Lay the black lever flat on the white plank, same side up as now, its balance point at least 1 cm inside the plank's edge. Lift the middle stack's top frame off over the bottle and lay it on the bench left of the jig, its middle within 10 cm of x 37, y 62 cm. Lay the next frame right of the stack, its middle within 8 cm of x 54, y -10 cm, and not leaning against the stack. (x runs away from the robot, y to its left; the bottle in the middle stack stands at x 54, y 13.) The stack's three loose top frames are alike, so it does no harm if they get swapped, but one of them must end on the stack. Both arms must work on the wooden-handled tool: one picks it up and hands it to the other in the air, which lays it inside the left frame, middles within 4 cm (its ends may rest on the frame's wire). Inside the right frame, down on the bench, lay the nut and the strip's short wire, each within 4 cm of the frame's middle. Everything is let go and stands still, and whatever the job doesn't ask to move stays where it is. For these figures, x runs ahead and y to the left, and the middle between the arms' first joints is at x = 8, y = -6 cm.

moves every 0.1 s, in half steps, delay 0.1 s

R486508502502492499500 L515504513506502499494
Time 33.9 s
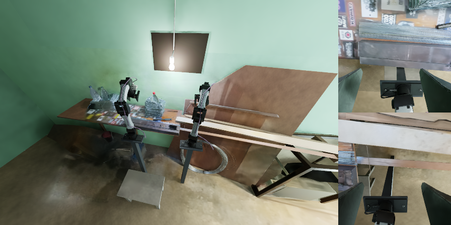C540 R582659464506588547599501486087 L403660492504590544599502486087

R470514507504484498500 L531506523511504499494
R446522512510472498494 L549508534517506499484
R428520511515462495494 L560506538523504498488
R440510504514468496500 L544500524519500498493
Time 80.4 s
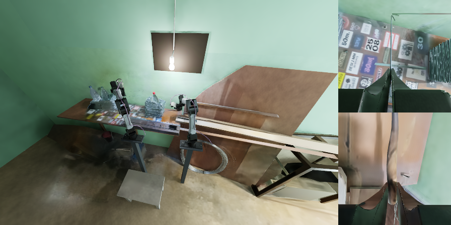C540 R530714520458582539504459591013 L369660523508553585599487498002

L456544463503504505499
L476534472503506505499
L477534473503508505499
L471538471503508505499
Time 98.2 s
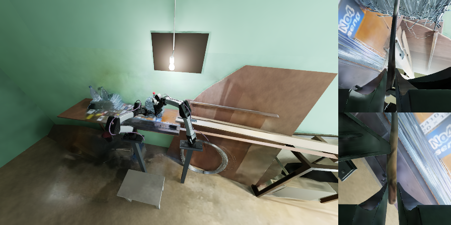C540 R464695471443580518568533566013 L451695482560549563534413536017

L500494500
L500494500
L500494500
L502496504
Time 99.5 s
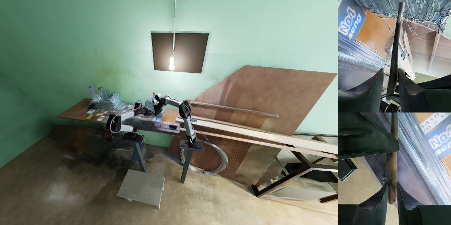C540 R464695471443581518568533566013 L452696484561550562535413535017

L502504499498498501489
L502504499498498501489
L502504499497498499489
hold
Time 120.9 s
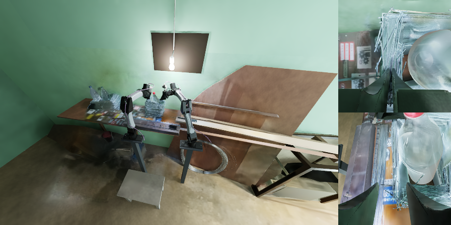C540 R476669516406533511519524595041 L436677533506563578595520477004

L500502500500500500511
L500502500500500500507
hold
hold
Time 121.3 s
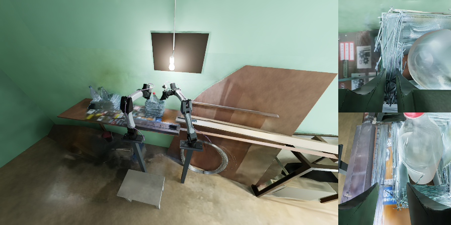C540 R476669516406533511519524595041 L436677533506563577595520477014

hold
L503502501500500500508
L506502499500500500508
L508504498500500500509
L513506499500500500505
L513506499
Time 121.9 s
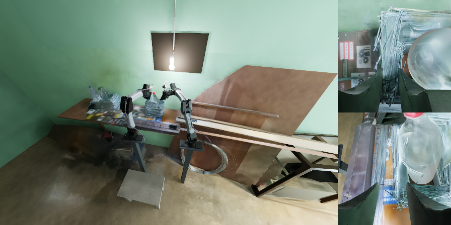C540 R476669516406533511519524595041 L436678533506563577595520477025

L509506500
L505506502
L505504502
L504504500
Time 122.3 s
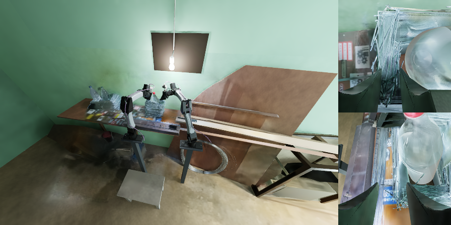C540 R476669516406533511519524595041 L437678533506563577595520476026

L504504500
L504504500
L504504500
hold
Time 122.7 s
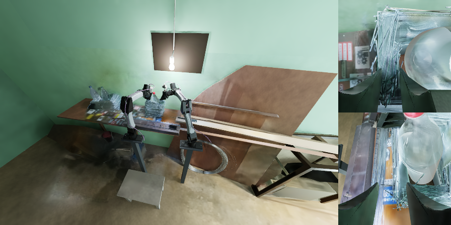C540 R476669516406533511519524595041 L437678533506563577595520476026

hold
hold
hold
L500504500499500498484
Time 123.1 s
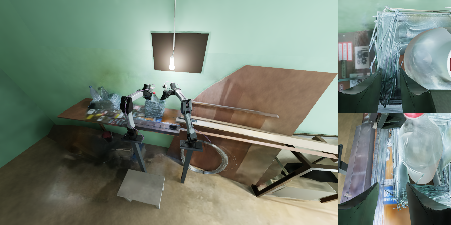C540 R476669516406533511519524595041 L437678533506563577595520476026

L500504500499500498484
L500506500500500500480
L500502500500500500489
hold
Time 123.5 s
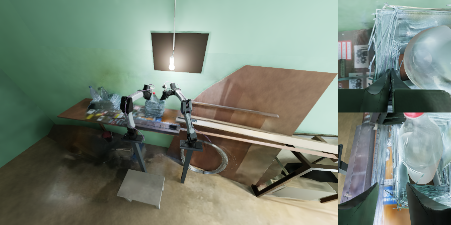C540 R476669516406533511519524595041 L437680533506564577595520476002

hold
L501496502
hold
L501486502
L501474502
L500462500
L498450501
L499440503
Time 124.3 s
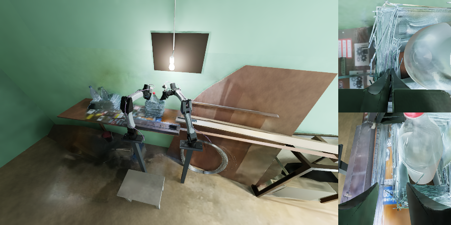C540 R476669516406533511519524595041 L437679532505565576595520476002

L498436501505500497499
L497450504505500497499
L499462507507500497499
L499474507505500497499
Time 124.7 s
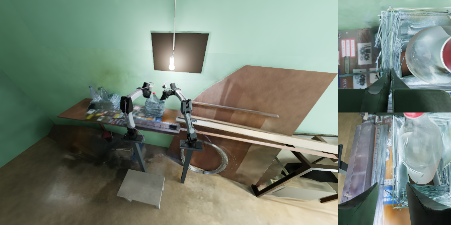C540 R476669516406533511519524595041 L436673531505565576595520476002

L500476504
L498476505
L498476505
L500478504
L499486503
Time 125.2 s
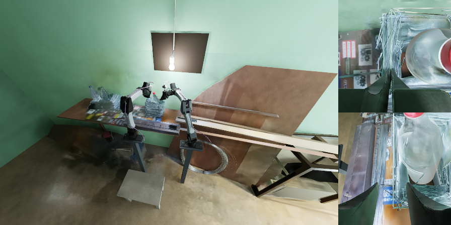C540 R476669516406533511519524595041 L437671531506564577595520476002

L498494501
hold
hold
R498512496498498501493
R499524494498498501493
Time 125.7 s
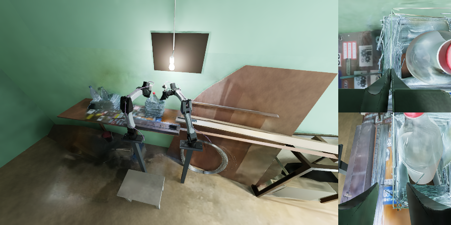C540 R476669516406532511519523595039 L437670532506563577595520477002

R499530489497498499495
R500518485
R498490486
R498482486506498504500
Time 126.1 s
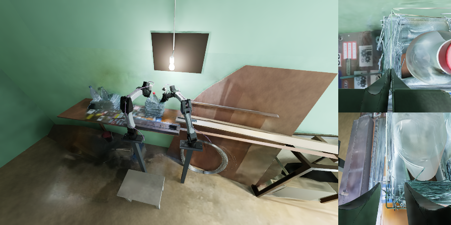C540 R476678516407534509519527594035 L437670532506563577595520477002

R499480487508498503500
R498486486
R497490488
R497492488
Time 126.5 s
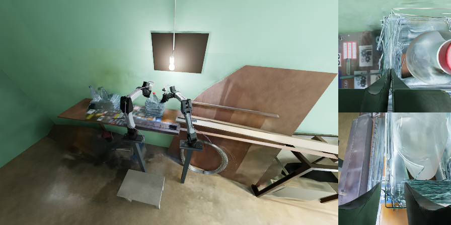C540 R476679516406534510519526595035 L437670531506563577595520477002

R496494486
R496492486
R496490486
R497488488
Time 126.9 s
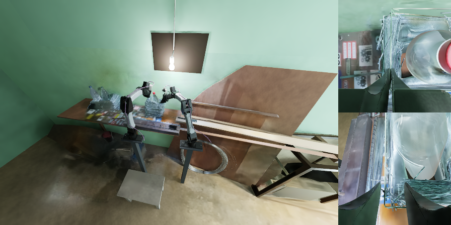C540 R476680516406533510519525595035 L437670531506563577595520476002

R494488487
R495488489
R494486487
R495486489501500502481
R496488491503500501481
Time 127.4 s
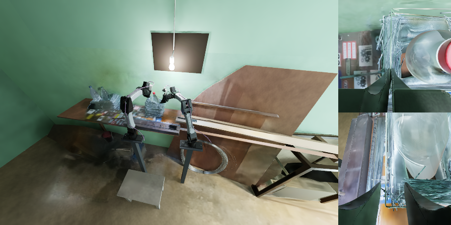C540 R476680515406533510519525595031 L437670531506564577595520476002

R498488496503500501490
R500492500
hold
hold
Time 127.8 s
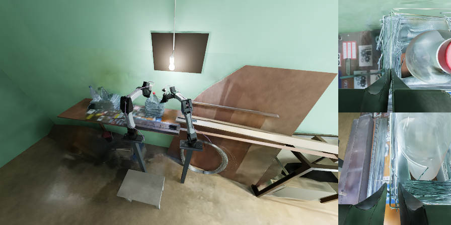C540 R475679514406533510519524595016 L437670531506563577595520476002

R499498503500500500484
R498498501500500500484
R499498503500500500495
R502498504
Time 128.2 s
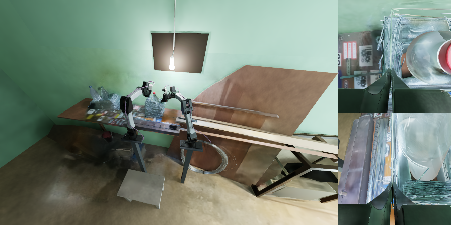C540 R475679514406533510518524595002 L437670532506563577595520477001

hold
hold
R500498504
R500498504
R500500504
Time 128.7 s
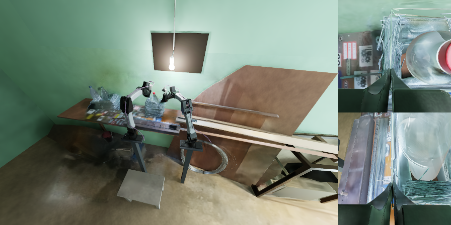C540 R475679514406533510518525595002 L437670532506563577595520477001

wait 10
L502504499
hold
hold
hold
hold
hold
hold
hold
hold
L500502500500502500515
L500502500500502500515
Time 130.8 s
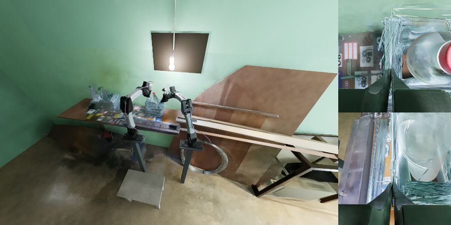C540 R475678514406533510518524595002 L436670532505563578595520477003

L500504500498502501512
hold
hold
hold
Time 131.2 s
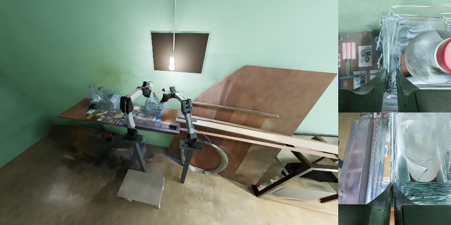C540 R475678515406533510518524595002 L437670531507563577595519476016

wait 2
L494480501
L489460501
L463454506
L435464513
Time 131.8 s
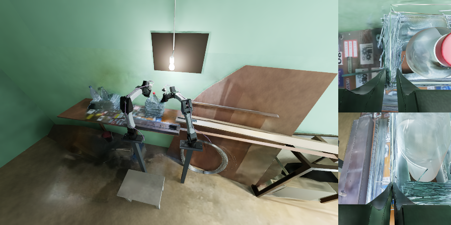C540 R475678514406533510518524595002 L436667530506564577595520475016

L417482508
L417482501502500499500
L420478495
L419476492505502497500
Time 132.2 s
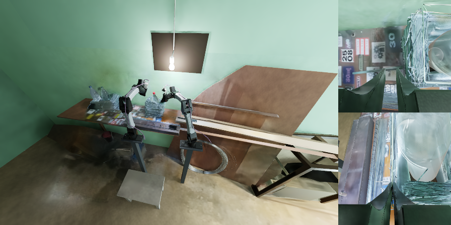C540 R475678514406533510518524595002 L420664533503564577596520479016

L447484491
R491490495505502502499 L450508492504494498500
R481480493510504502499 L442526494505486497500
R477476489511506504499 L429530494505480497500
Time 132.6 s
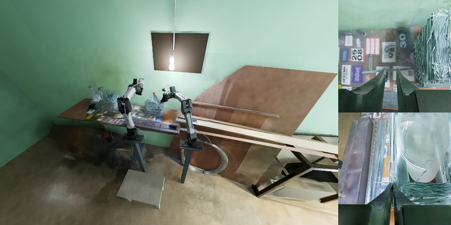C540 R474678515406532511519522596002 L411663533502562579596520482016

R472448478512506503499 L424534493506472495500
R474416472514506507499 L425538495508466494500
R482406475517506508499 L437534492506468495500
R490392478515506508499 L434536491506464495505
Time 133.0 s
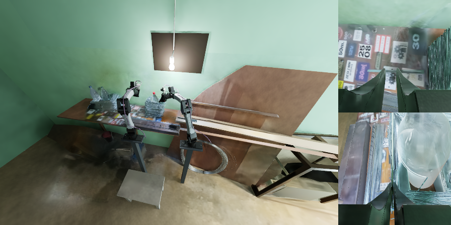C540 R470676514406531515521519596002 L400669534493559581598519495016

R497386479512506507499 L430536493510462493505
R496386482512506507499 L432534492508462494500
R501374479516506510499 L429538489507460492500
R505368473516506510499 L426538493510458493500
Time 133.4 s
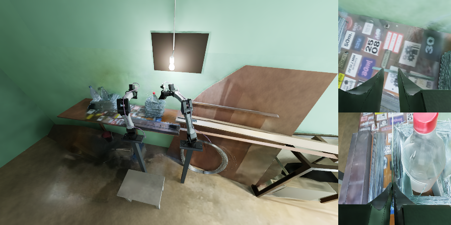C540 R470665514406529518524517596002 L390676534481555581598517511020

R509374472515506508499 L430538491508462494500
R532392465516512506499 L433540489506462493500
R557414456515516504499 L432544492506462493500
R575434452512520501499 L429550494506460493500
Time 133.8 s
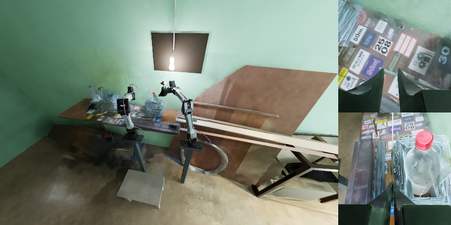C540 R472653510406526522527514595002 L380679534468551580595515528020

R585454456508524498499 L429560494505460491505
R590476465505526496499 L430566493503460492505
R589490467505528496499 L432564492503462492500
R564492477505520496499 L449552491501470493500
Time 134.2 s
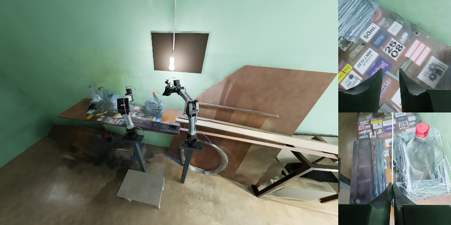C540 R486647502410527534538511592002 L369685535454547576588510547024

R559502475505528496499 L442554489501466493500
R563514470501536493499 L430558493506462493500
R556514474499532494499 L436558490504464494500
R545516483500538496499 L436570490501466493500
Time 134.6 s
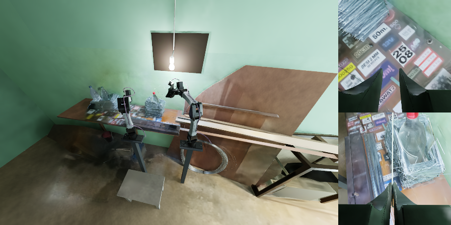C540 R494649498415530543548510587002 L361690536446545571582507557024

R535532490497546495499 L434570496503466492500
R533552489492554493499 L428576498503468492500
R527554487492556493499 L431580499501468493500
R530552488492558493499 L440572504502474495500
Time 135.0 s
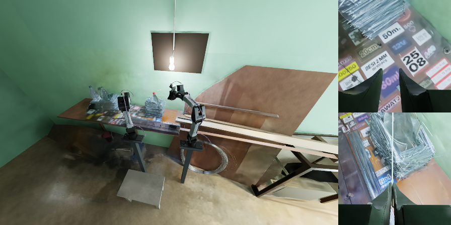C540 R499656495426534559565510576002 L351699537437545564573504568024

R533550489492560493499 L444568508503480496500
R533550491495560494499 L448556511503484496500
R534552493496562495499 L451550514503486496500
R533556500495562498499 L458540519505490497500
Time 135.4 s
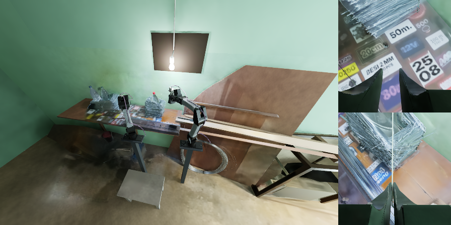C540 R500666491445541573582509557002 L344710538433546558567504574024

R529558506494564501499 L462534522506492499500
R521566517494564505499 L465536521504494498500
R513578527493562508499 L465538521
R513568523491546504499 L474526514
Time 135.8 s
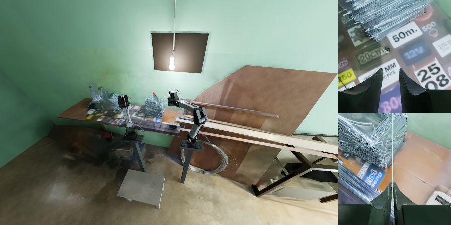C540 R501676492469544584595512529002 L338717541432546557565503576024

R509572524490544507499 L479520512
R500566529494544511499 L480514514
R498560523494538511499 L482512513
R496566524492538511499 L483516510
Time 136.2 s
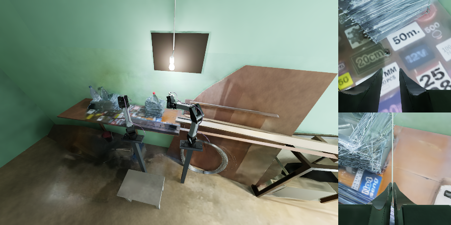C540 R500686496482548586598516512002 L337720542432546557565502576024

R493562528495542513499 L483514510
R490548527497536512499 L485512509
R484542532500536515499 L485512509
R481532540504538518499 L483512510
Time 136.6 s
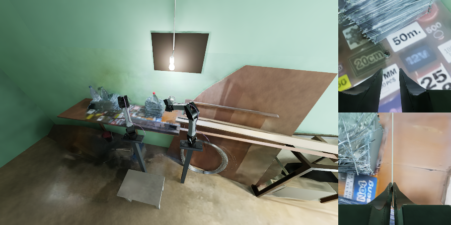C540 R498701498496555583598519492002 L336721543432546557565502576024

R480534538505536515499 L483512510
R482544528506530513499 L484514508
R484542523507522510499 L484512508
R484536518508516507499 L484512508
